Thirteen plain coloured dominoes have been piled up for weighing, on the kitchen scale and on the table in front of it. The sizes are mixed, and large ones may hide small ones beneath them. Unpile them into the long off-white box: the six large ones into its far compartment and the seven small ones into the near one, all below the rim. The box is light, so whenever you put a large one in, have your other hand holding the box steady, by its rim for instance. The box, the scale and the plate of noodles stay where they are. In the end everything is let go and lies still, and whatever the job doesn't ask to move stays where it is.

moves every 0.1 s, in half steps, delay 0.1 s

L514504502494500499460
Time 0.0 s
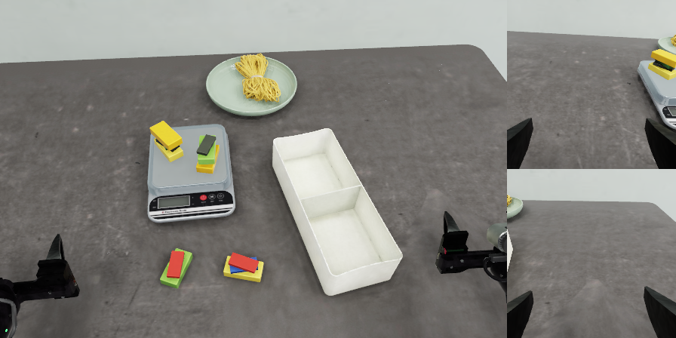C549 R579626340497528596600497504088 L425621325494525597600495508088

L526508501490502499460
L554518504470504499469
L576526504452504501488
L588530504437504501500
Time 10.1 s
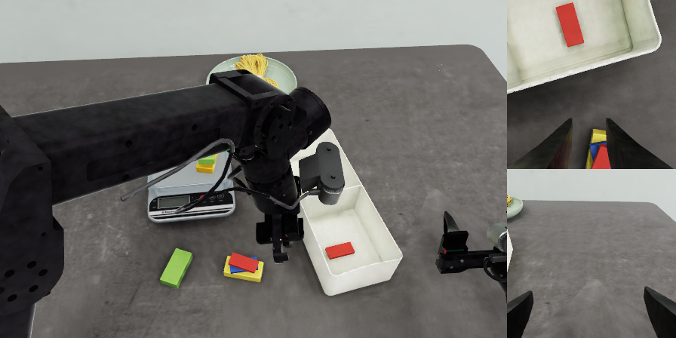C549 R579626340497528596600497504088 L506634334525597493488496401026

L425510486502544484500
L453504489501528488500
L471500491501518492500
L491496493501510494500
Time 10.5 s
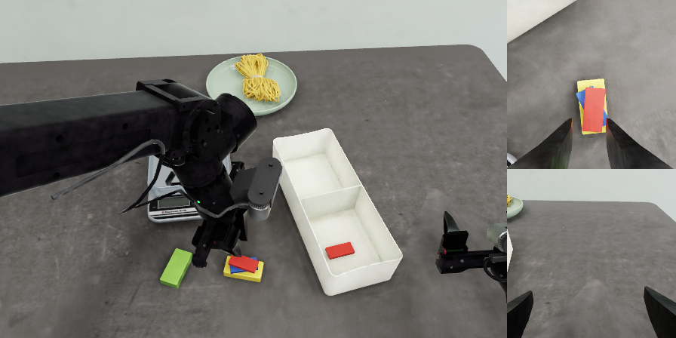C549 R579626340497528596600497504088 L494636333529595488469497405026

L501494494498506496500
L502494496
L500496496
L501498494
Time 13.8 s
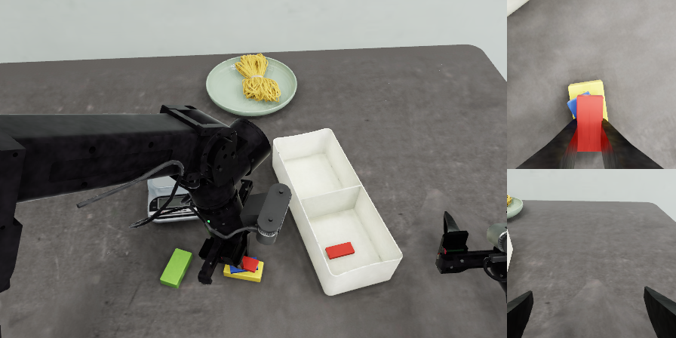C549 R579626340497528596600497504088 L496645332521597490466498406018

L500500500500500500483
L500500500500500500483
L500486500
L502470500
L516444504500482500490
L529426507502466498490
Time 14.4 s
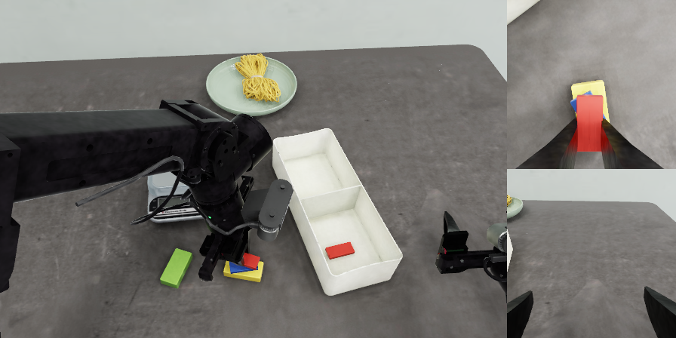C549 R579626340497528596600497504088 L496641333521597491468498405018

L559432514504444498490
L580446521504426500490
L592466524502414500490
L588478526502410502490
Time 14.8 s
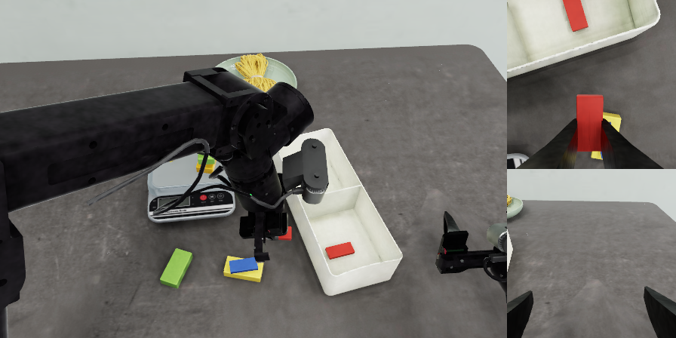C549 R579626340497528596600497504088 L510629336523597503503502400018

L587492532504408502490
L587504534504408504490
L573532536504418504490
L556556536503428506490
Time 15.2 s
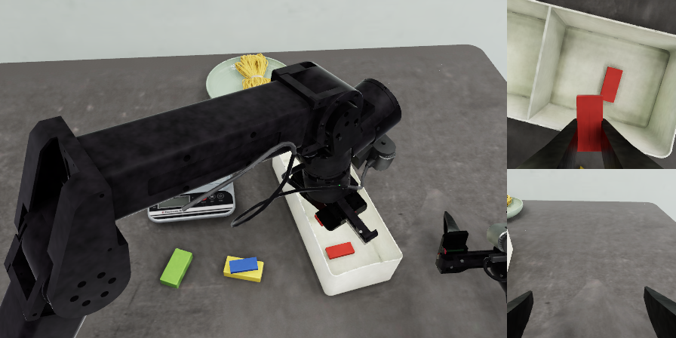C549 R579626340497528596600497504088 L531630342515597518559506419018

L535574534502450504490
L515584530502468504490
L507562529504484500490
L507542525506494499490
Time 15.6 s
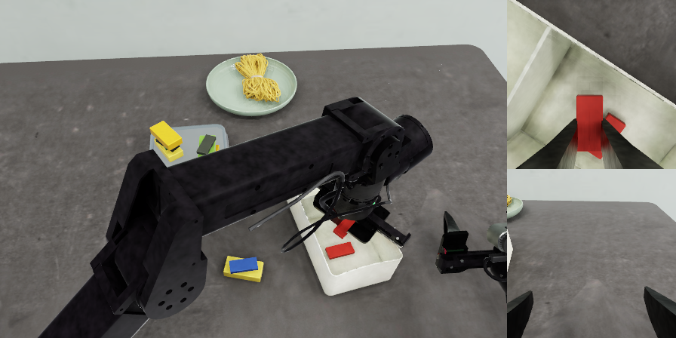C549 R579626340497528596600497504088 L535645346507598520575508435018

L506522519
L502514514
L499508510
L499504508
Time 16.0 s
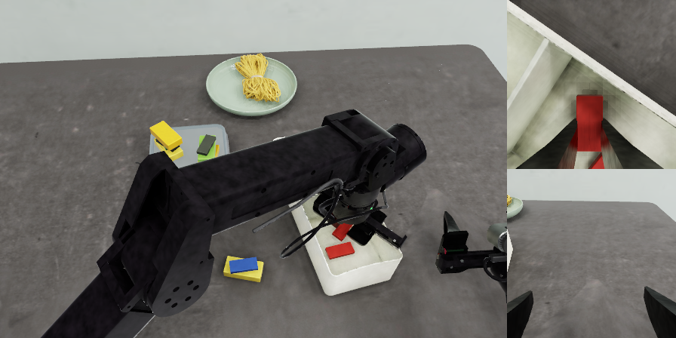C549 R579626340497528596600497504088 L536648347508597521576507435018

L497502508
L497500508
L499500508
L499498510
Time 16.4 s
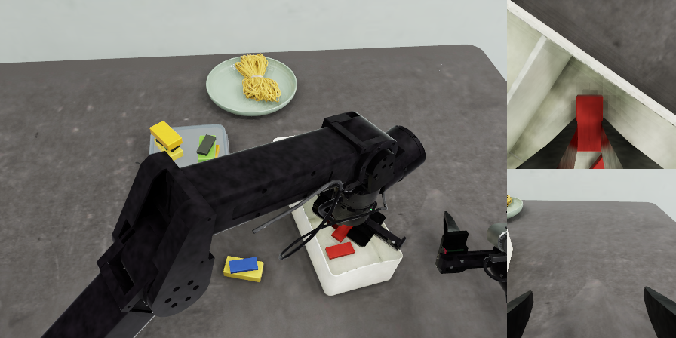C549 R579626340497528596600497504088 L536648347508597521576508436018

L499498508
hold
hold
hold
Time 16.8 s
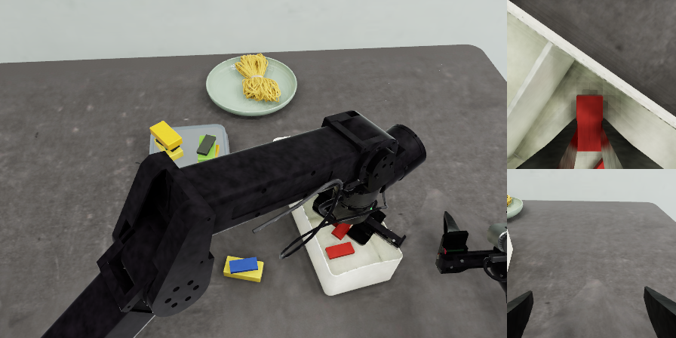C549 R579626340497528596600497504088 L536648348508597523576509436018

L500502500500500500514
L500500500500500500509
L500500500500500500505
hold
hold
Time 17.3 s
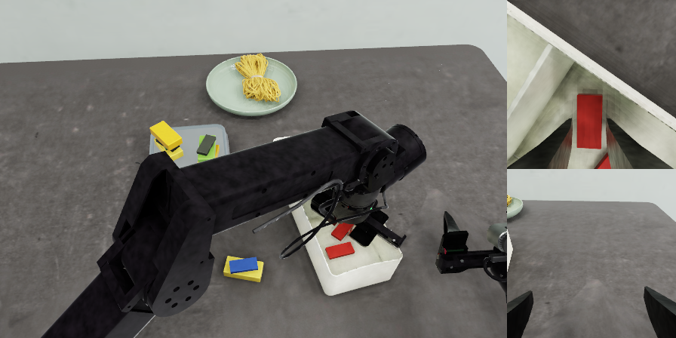C549 R579626340497528596600497504088 L536648348508597523576509436026

hold
L498486496
L497472492
L488438483500502500500
L481406476500504498500
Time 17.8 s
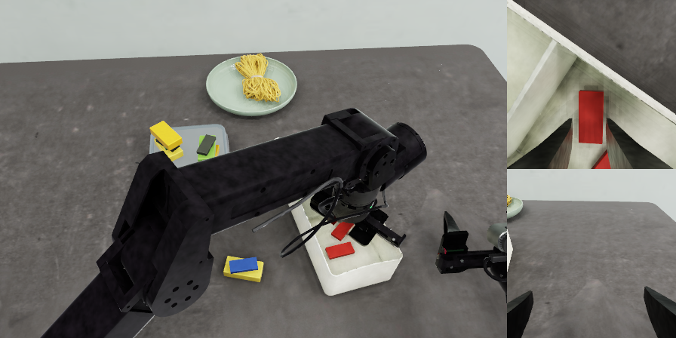C549 R579626340497528596600497504088 L535644347507597522576509436026

L463406470500518496500
L446428464499530494500
L420464461499548490500
L401488463500560486500
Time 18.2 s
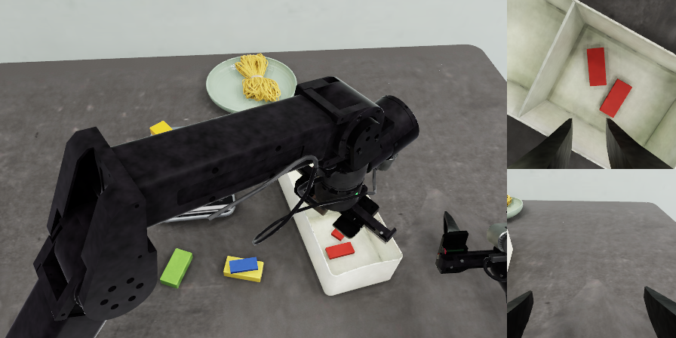C549 R579626340497528596600497504088 L523631339513597519563506423026

L393510470500570482500
L393522470498576480500
L408524472498566482500
L426518474500554484500
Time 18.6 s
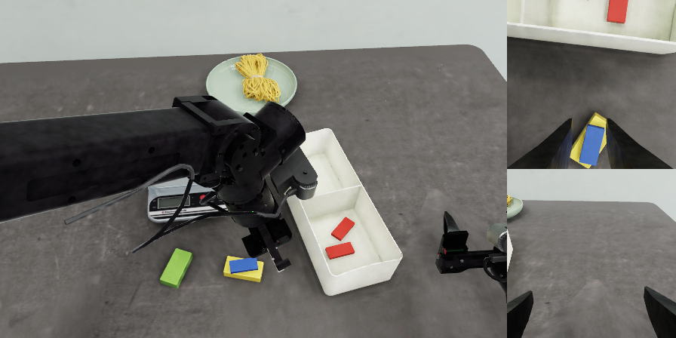C549 R579626340497528596600497504088 L499636335526596507529499404026

L456510481501536488500
L476502483499522490500
L493496491501510492500
L505492492499506494500
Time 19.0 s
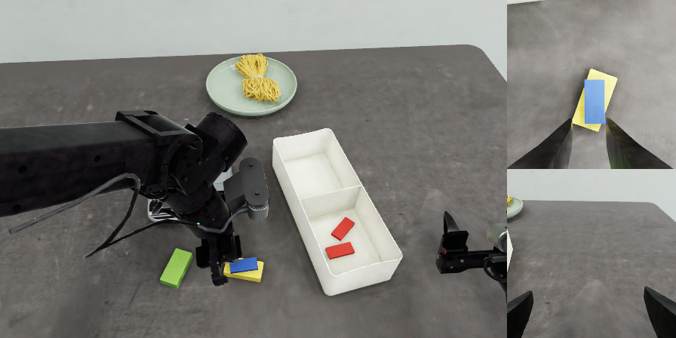C549 R579626340497528596600497504088 L492638332530595503513499401026

L506492497499502494500
L507492495
L507492495
L507492495
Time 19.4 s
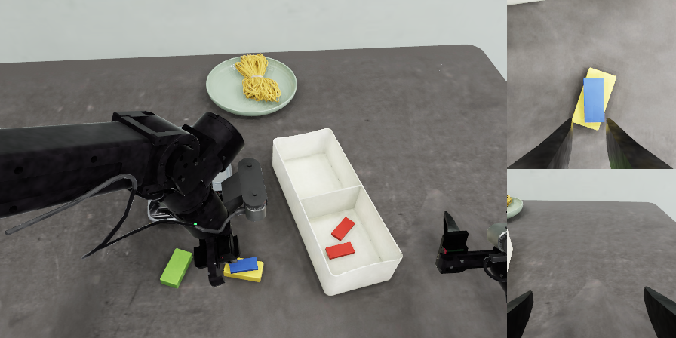C549 R579626340497528596600497504088 L492638332531595503513498401026

L504494496
L502496496
hold
hold
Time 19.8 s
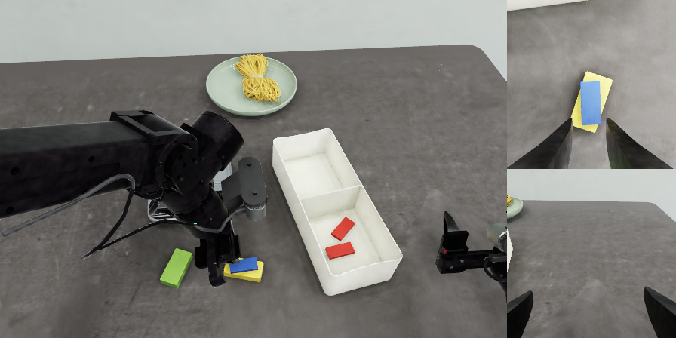C549 R579626340497528596600497504088 L493637331533594502512498401026

hold
hold
L506516501499496510510
L512532499498492520510
L512544501498492520505
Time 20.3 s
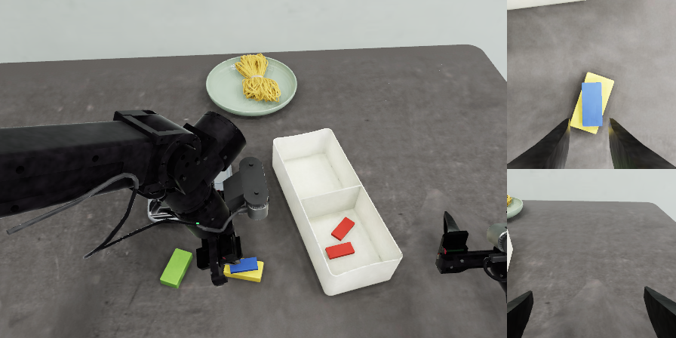C549 R579626340497528596600497504088 L494640332528596502514498401035

L508544503498494514500
L505530507501496506500
L505518509
L503510506
